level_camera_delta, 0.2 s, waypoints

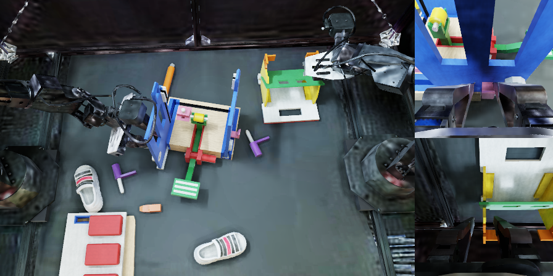R 289 719 490, -3 87 48, -100 0 -6, 29. L -143 766 320, 72 68 -14, -17 -2 -99, 22. Camera 837, -1 92 39, 100 1 0

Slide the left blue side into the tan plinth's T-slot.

R500500500500500500501 L499502502500500500499
